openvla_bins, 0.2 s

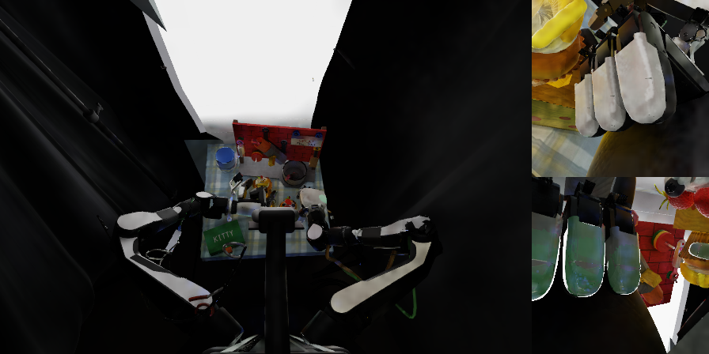R 117 124 1092, -72 10 69, -31 84 -44, 90, tips 44 137 70, 56 23 87, 27 85 -5, 45 78 -12, 57 81 -32. L -12 38 1072, 38 -30 87, 88 42 -24, 82, tips 32 -128 75, 37 -21 85, 18 -76 6, 34 -76 -8, 48 -75 -21. Camera 1076, -1 -47 -88

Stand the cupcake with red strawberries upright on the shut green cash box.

122 129 135 128 128 128 253 128 128 128 128 128 128 128 128 128 128 128 128 128 128 128 128 128 128 128 128 128 234 128 128 128 128 128 128 128 128 128 128 128 128 128 128 128
